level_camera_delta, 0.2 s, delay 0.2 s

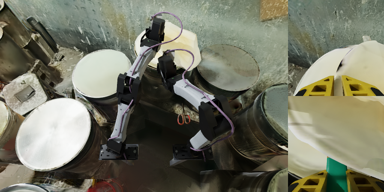R 109 695 571, 6 45 89, 100 3 -8, 18. L 47 619 758, 1 34 94, 100 4 -2, 9. Camera 1694, -2 89 46, 100 2 0

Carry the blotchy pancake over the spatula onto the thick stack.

R506525499495503497482 L486479506508493496491
